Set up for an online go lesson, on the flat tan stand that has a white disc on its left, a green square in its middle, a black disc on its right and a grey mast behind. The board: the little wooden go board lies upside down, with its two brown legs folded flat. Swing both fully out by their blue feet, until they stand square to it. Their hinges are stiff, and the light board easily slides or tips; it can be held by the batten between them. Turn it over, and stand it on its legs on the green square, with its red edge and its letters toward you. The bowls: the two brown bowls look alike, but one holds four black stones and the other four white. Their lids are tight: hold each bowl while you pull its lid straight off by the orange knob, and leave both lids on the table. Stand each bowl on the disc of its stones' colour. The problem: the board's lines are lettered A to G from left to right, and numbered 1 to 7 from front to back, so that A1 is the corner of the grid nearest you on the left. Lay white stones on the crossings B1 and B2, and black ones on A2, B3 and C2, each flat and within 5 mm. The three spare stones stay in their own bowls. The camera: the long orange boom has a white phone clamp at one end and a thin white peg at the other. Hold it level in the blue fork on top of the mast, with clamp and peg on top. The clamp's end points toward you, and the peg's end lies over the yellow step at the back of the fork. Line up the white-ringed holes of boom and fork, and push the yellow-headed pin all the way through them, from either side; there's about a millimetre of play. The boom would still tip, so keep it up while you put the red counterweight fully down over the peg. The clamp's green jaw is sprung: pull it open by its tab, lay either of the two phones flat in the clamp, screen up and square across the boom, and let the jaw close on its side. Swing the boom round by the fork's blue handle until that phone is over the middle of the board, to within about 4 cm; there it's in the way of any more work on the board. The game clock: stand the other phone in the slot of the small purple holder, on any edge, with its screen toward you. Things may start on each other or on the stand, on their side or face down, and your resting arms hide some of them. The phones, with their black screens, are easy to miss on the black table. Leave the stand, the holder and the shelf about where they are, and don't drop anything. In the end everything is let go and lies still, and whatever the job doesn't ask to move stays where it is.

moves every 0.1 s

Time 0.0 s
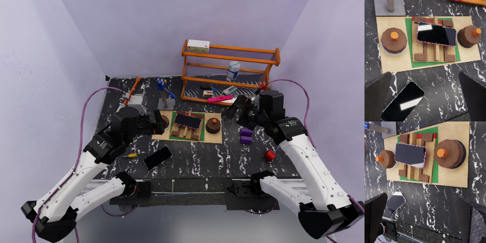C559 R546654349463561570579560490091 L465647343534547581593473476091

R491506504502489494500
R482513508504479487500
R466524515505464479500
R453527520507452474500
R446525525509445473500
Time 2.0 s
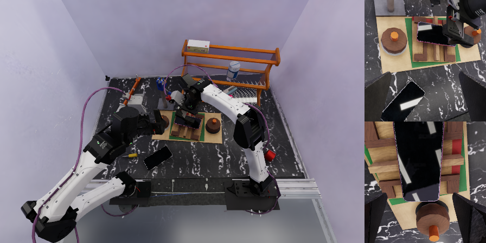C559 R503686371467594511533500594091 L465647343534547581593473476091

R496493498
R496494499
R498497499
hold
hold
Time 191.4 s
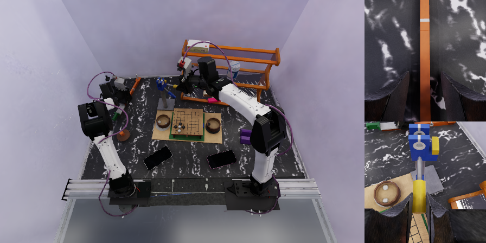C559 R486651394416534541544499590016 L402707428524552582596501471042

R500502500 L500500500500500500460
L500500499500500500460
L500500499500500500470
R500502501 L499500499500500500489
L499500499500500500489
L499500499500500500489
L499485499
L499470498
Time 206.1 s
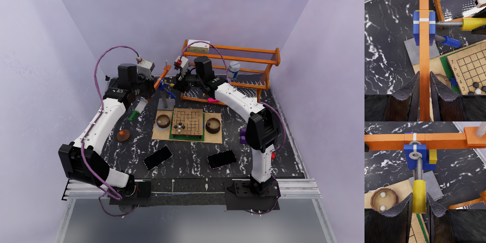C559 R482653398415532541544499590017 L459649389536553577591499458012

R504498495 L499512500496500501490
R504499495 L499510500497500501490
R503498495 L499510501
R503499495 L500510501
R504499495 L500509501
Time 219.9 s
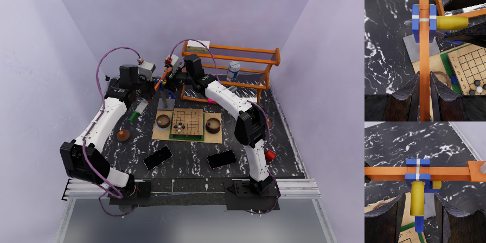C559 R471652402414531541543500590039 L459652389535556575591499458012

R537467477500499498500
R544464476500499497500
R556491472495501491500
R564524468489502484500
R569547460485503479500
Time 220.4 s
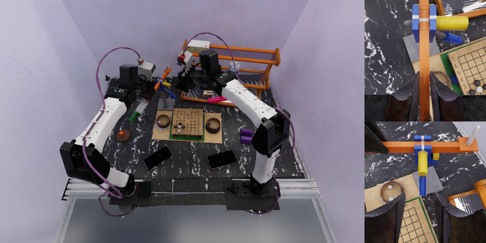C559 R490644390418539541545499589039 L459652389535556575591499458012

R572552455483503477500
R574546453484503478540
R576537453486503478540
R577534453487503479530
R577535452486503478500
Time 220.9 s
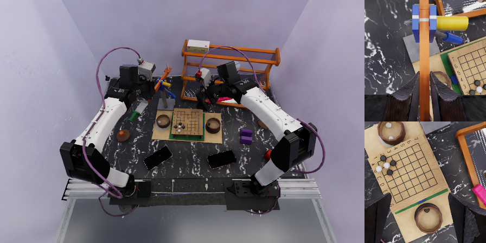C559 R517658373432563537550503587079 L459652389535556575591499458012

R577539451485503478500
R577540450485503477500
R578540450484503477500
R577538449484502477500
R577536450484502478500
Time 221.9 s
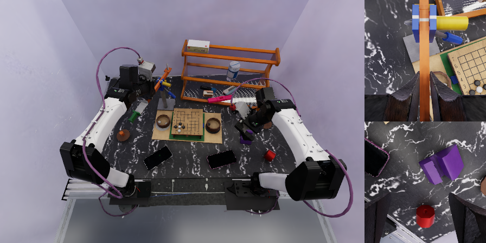C559 R574681341476595521563499578080 L459652389535556575591499458012

R573531450483500480500
R569529450483500481500
R558524456484500484500
R549521461485500487500
R534516468487500491500
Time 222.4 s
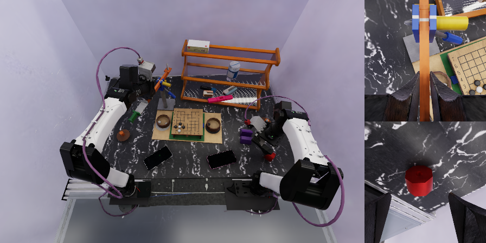C559 R596689327496599509568496574080 L459652389535556575591499458012

R524513474490501495500
R514508483493500497500
R507505489494499499500
R503503493495499500500
R501503494495499501500
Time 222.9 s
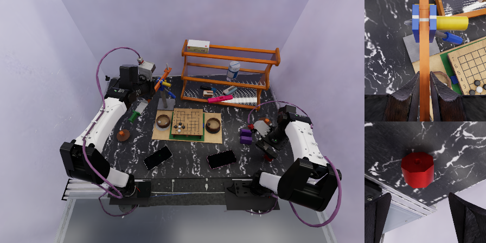C559 R602692322501600505568496573080 L459652389535556575591499458012

R500503494495499501500
R500503494495499501500
R500503494495500501500
R500503494495500501500
R499502495496500501500
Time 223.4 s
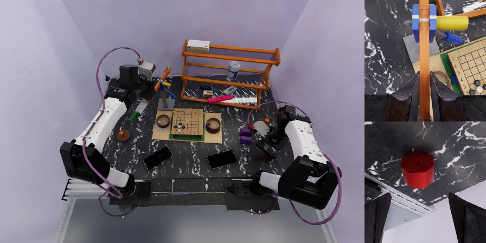C559 R602693322501600503568497574080 L459652389535556575591499458012

R499501496
R499500497
R499499497
hold
hold
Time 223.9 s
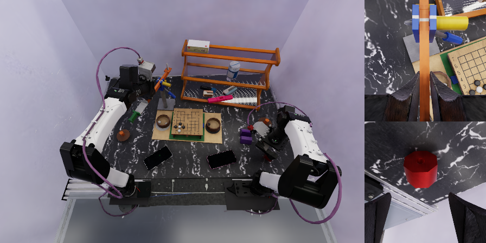C559 R602693321500600500567500574080 L459652389535556575591499458012

hold
hold
hold
R503512508503496499500
R505525514505493498500
R505536512504493498500
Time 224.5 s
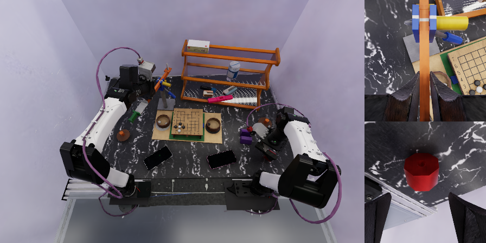C559 R602696320500600499565500576080 L459652389535556575591499458012

R504540510504495499500
R503533508503498499500
R502527505502499499500
R502517506
R501510506503500499500
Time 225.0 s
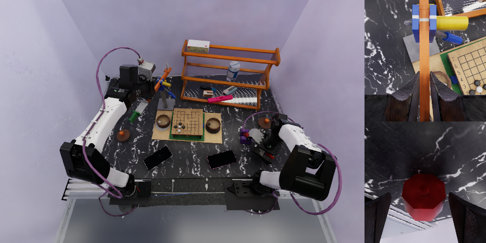C559 R602707320499600497563502577080 L459652389535556575591499458012

R502505506503500499500
R502503506503500499500
R501503504
R500503503
R500503502
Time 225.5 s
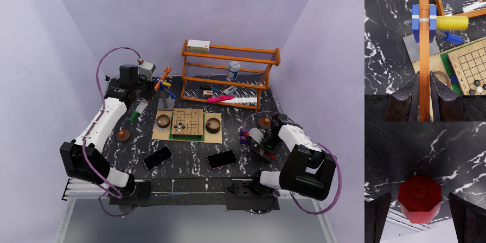C559 R602707321500600499563501577080 L459652389535556575591499458012

R500502502
hold
hold
R500500500500500500460
R500500499500500500460
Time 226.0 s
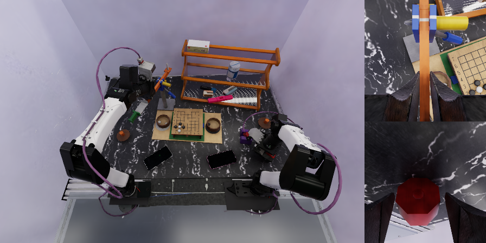C559 R602708321500600500563499577060 L459652389535556575591499458012

R500500499500500500460
R500500499500500500460
R500500499500500500460
R500500500500500500460
R500485500
R500470499
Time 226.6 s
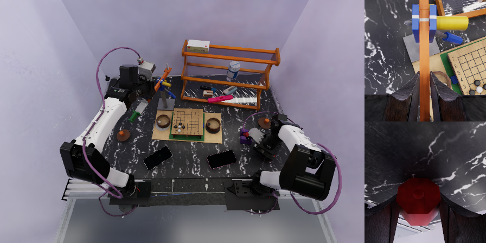C559 R602708321500600500563500577050 L459652389535556575591499458012

R500460500
R501451502
R502459505
R502471503
R500482499
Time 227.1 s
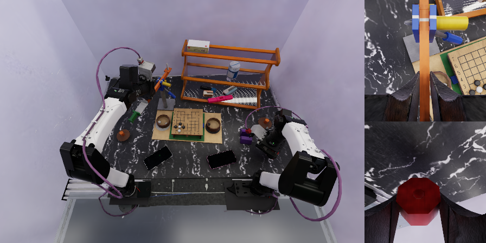C559 R602699321500600500563500577050 L459652389535556575591499458012

R501485500
R502485503
R502485505
R503487505
R502490504
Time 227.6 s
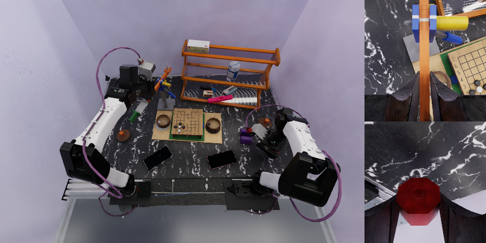C559 R602696321500600500563500577050 L459652389535556575591499458012

R501495502
hold
hold
hold
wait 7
R489492506502501504490
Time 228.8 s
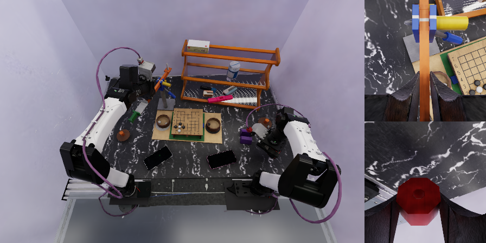C559 R602695321500600501563500577050 L459652389535556575591499458012

R477484510503503508490
R467473518506504511490
R459468521506504514490
R456467521507504515490
R454467522507504515490
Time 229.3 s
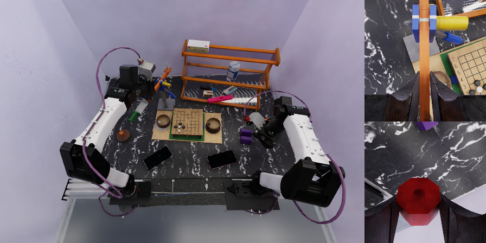C559 R594685330492599511563496577050 L459652389535556575591499458012

R452470524507504516490
R452472526508505517490
R453476527508505517490
R456479528508504516490
R462484526507503514490
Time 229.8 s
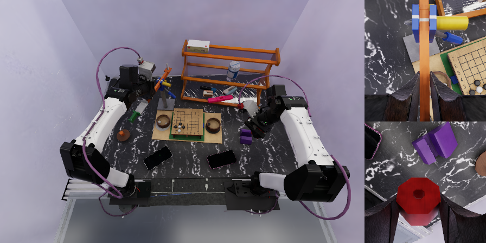C559 R578673340478595522565497576050 L459652389535556575591499458012

R462484529509503515490
R460482533511503515490
R462482533511502514490
R459479537513502515490
R458478540514502516490
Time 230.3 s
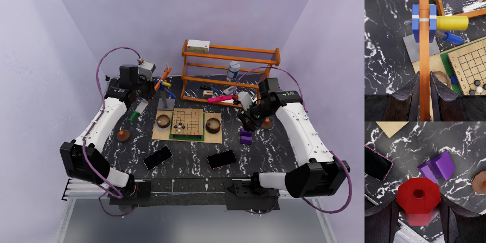C559 R567668347470591529567499575050 L459652389535556575591499458012

R461479537513502515490
R458476540514501516490
R457474542515500517490
R459474540515500516490
R456472541516500517490
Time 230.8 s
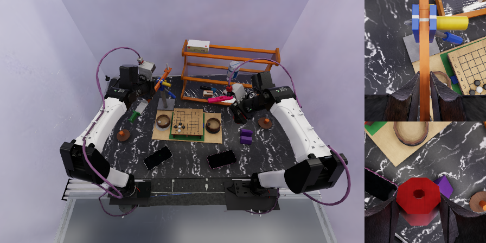C559 R557664355462585536568499573050 L459652389535556575591499458012

R454469542517500517490
R457469540517499517490
R455466543518499518490
R453464544519499519490
R456464542519499518490
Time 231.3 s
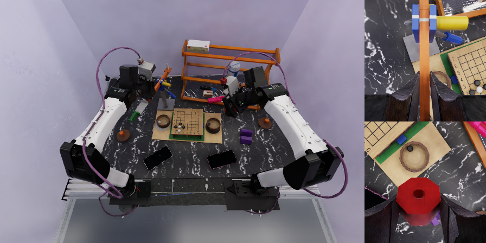C559 R546660364455578544570500572050 L459652389535556575591499458012

R452460544520498519490
R451457545521499519490
R455457543521498518490
R452454544522498519490
R452451545523499520490
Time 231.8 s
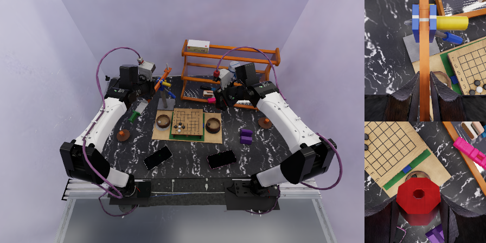C559 R535656372448569550570501571050 L459652389535556575591499458012

R456451543522499519490
R453448544523498520490
R453445545524499520490
R461448539523499518490
R465448534522499516490
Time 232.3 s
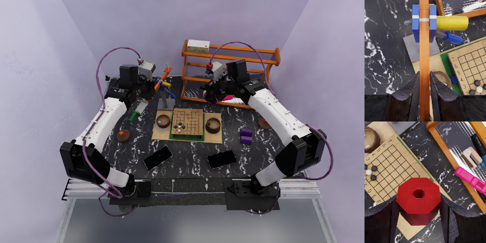C559 R524652381442559555570503571050 L459652389535556575591499458012

R464445535523499517490
R458440541525499519490
R462443538524499518490
R466444534524499517490
R465441533524500518490
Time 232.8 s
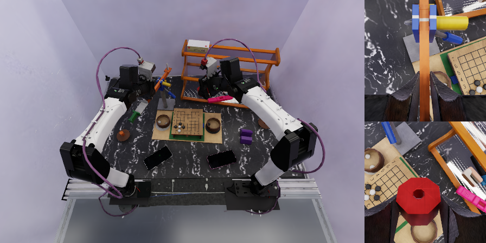C559 R516650387438552559571504571050 L459652389535556575591499458012

R470441530523500516490
R462436535526499518490
R469439529524499517490
R472439528524499517490
R467434530525499519490
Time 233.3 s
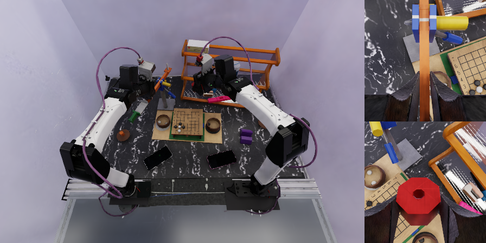C559 R509648393436545562571504570050 L459652389535556575591499458012

R471435527524499517490
R474436524524499516490
R470433525525499518490
R474435522523499517490
R473434524524499518490
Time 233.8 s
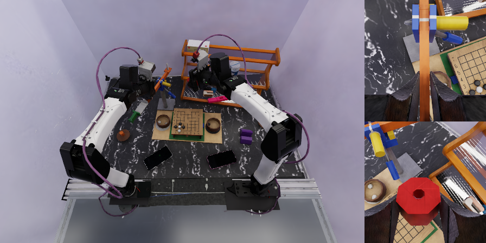C559 R504645398435539565571504570050 L459652389535556575591499458012

R467430527525499519490
R472431523524499518490
R475432521524499517490
R472429522525499519490
R476430519524500518490
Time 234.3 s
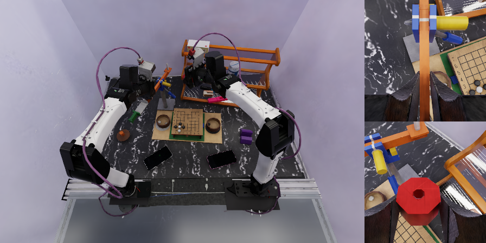C559 R498644403433534566572505570050 L459652389535556575591499458012

R478431518524499517490
R480432514523499517490
R473429520525499518490
R474429520525499518490
R477430517524499517490
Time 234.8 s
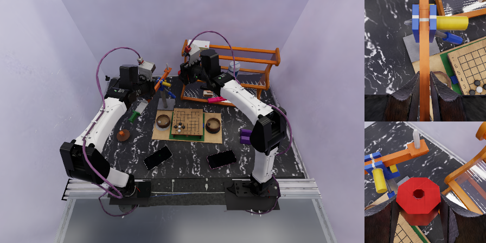C559 R493642407432529568572504570050 L459652389535556575591499458012

R473430518524499518490
R478429515523499518490
R481428514523499517490
R481433512522499517490
R478434515522499516490
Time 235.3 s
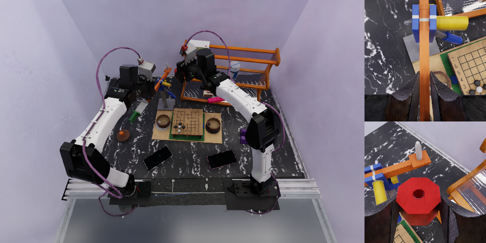C559 R488642411432525569572504569050 L459652389535556575591499458012

R474435519522499517490
R473438520522498516490
R475441519521498516490
R477440518521499515490
R478439518520499515490
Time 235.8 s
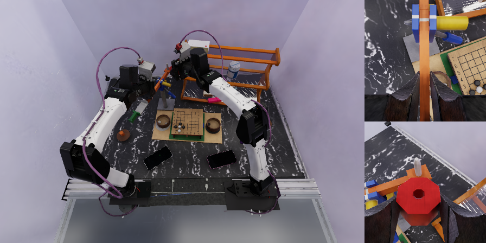C559 R482644418431523569572504570050 L459652389535556575591499458012

R479438517520499515490
R483438511519499514490
R485441509518499513490
R486444507516499512490
R485444508517499513490
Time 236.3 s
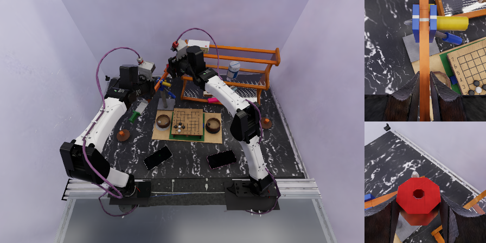C559 R478644422431522569571504570050 L459652389535556575591498459012

R485444508518498513490
R484445510519499514490
R482444512520499515490
R481444514521499515490
R479444516522499516490 L499500501501501503490
